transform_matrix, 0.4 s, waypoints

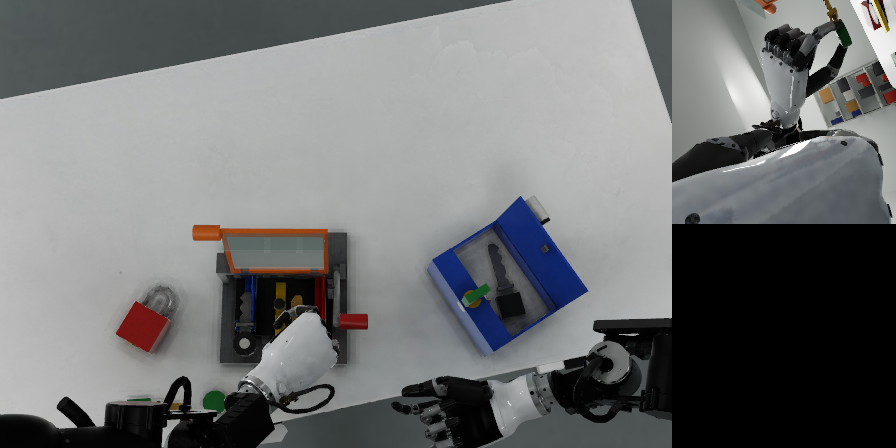R 205 -76 186, 44 86 24, -35 41 -84, 23, tips -19 118 200, -20 167 220, -32 110 174, -53 115 167, -72 125 156. L 302 35 111, 15 3 -99, 26 -97 1, 33, tips 30 110 190, 33 180 200, 39 126 148, 60 131 142, 81 134 135. Camera 170 16 1276, 25 -6 -97, -24 -97 0
right matrix: 0.824 -0.353 0.443 0.205 -0.289 0.412 0.864 -0.076 -0.487 -0.840 0.238 0.186; gripper: 0.023; thumb: -0.019 0.118 0.200; index: -0.020 0.167 0.220; middle: -0.032 0.110 0.174; ring: -0.053 0.115 0.167; little: -0.072 0.125 0.156
left matrix: 0.954 0.260 0.150 0.302 0.259 -0.966 0.026 0.035 0.152 0.014 -0.988 0.111; gripper: 0.033; thumb: 0.030 0.110 0.190; index: 0.033 0.180 0.200; middle: 0.039 0.126 0.148; ring: 0.060 0.131 0.142; little: 0.081 0.134 0.135

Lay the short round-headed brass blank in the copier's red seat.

right matrix: 0.824 -0.352 0.444 0.206 -0.289 0.413 0.863 -0.076 -0.487 -0.840 0.239 0.187; gripper: 0.028; index: -0.020 0.166 0.220
left matrix: 0.970 0.208 0.125 0.311 0.207 -0.978 0.021 0.012 0.127 0.005 -0.992 0.068; gripper: 0.000
